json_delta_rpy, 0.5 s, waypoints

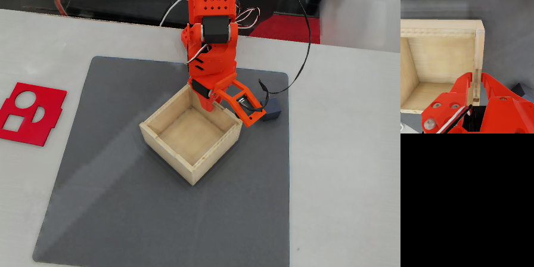R 156 20 60, 11 3 -99, -81 58 -7, 9. Camera 422 40 533, -42 -6 -91, -13 99 0

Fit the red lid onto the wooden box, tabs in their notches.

{"arm": {"position": {"x": -1.5, "y": 6.3, "z": 1.5}, "rotation": {"roll": 0.1, "pitch": -0.2, "yaw": 1.1}, "grip": 0.19}}
